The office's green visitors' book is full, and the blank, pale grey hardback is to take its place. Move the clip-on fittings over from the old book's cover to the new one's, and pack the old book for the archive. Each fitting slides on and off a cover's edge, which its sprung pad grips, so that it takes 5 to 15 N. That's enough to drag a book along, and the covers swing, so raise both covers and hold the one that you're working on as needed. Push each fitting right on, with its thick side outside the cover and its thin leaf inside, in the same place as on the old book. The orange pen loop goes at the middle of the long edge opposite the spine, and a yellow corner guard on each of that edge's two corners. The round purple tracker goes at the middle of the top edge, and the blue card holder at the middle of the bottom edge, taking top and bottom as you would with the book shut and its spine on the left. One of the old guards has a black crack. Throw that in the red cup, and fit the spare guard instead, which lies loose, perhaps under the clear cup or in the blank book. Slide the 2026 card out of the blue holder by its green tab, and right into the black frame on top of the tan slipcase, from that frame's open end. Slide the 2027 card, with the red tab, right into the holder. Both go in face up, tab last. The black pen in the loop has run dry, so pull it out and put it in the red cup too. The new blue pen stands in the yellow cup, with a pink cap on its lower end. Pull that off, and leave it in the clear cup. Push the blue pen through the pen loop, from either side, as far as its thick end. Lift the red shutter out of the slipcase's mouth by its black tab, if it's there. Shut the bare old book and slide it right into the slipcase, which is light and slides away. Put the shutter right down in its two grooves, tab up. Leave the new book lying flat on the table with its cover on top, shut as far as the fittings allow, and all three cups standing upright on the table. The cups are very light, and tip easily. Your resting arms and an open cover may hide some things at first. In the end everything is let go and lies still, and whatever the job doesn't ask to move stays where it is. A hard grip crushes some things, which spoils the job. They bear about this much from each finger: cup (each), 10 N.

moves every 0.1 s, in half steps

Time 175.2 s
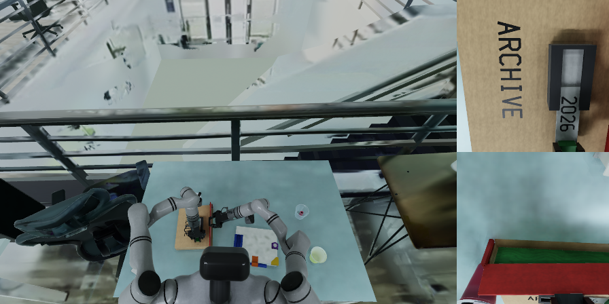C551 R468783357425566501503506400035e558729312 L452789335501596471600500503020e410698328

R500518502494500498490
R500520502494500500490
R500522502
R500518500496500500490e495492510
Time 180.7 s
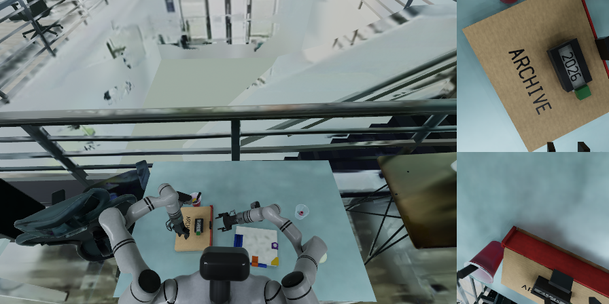C551 R479779354424564508524538411050e573728306 L436774336504597478591487461033e393688320

R512490497534486499500 L455504483509532489500e449506456
R512490495534484501500 L453502484507532489500e450506452
R512488497534484501500 L450504480507532489500
R512488495532484500500 L452504480507532489500
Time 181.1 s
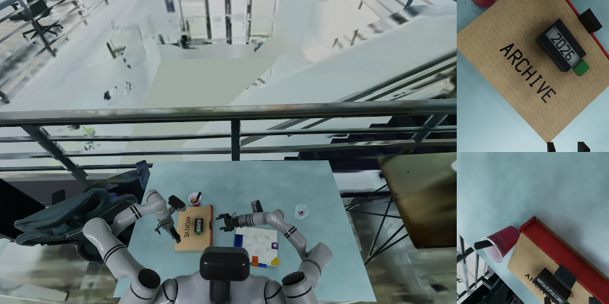C551 R480776353422561514533560427050e578730300 L427775333507598482576483438033e383688311

R512488495534484499496 L450504480507532489500
R512490495534484499500 L450504480507534489500
R512490495534484499500 L450506478507532489500
R510488495534484501500 L450508478507532487500
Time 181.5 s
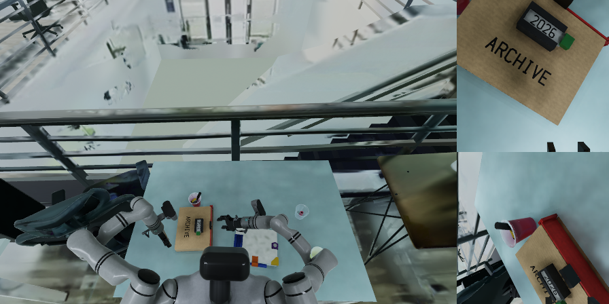C551 R482773352420557519542576450047e581731295 L418776329511598486555482419033e376686301

R510486493532484502500e505514465 L446510474507532487500
R510486495532486502500 L444512474505530490500
R508486493532486502500 L442514472505530490500
R508486493532484502500 L442516474507530489500
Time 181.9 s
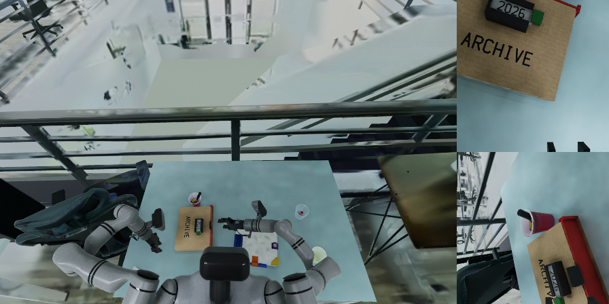C551 R484770350417550523547586480047e582733288 L406778323517598487526483405033e370685288

R510484495532484502500 L438518471507530489500
R510486497532486502500 L438518471507530489500
R510486497532486502500 L440518472505526490505e493516458
R510484495532484502495 L446518476503524492505e496520468
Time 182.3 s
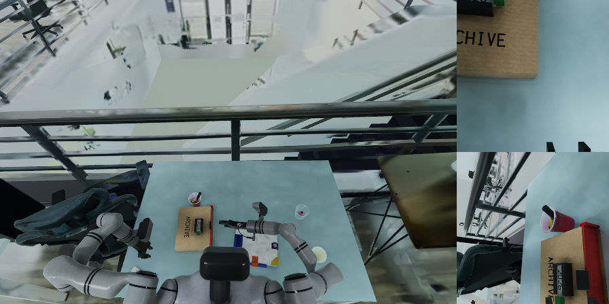C551 R485767349414544524547588508047e583734283 L394782318521597488502487401035e368687279

R510486495532484502495 L450522474503524492505
R510488493532484502500 L448524472505526490500
R508486493532484502500 L450522474503522490500
R508486493532484502500 L456520475503520492500
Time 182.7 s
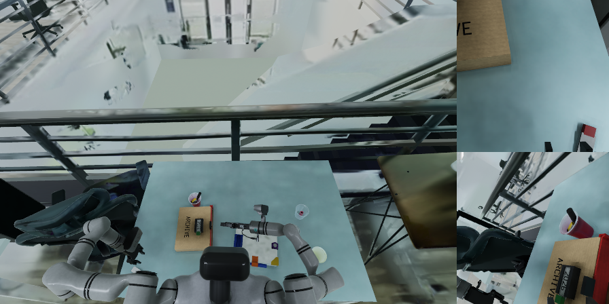C551 R487764348410538523544582537043e583735280 L383786313525596487481492402039e368690275

R508486495532484502500 L464516481503518492500
R508486495530484502500 L466516480504516494500
R508484493532484504500 L471514486504514494500
R508484493532484504500 L473514486502512494500
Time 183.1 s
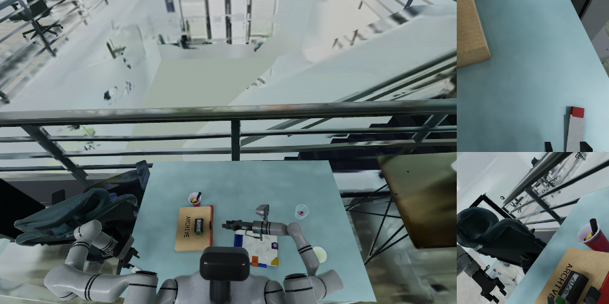C551 R489761347407531521537570561043e582736280 L376789310528595486468495405039e368693274

R508486493530484502500 L477512488502512494500
R508484493532484502500 L479510490502512496500
R508484493534482501500 L481508491502510496500
R508484493534482501500 L485508493502508498500
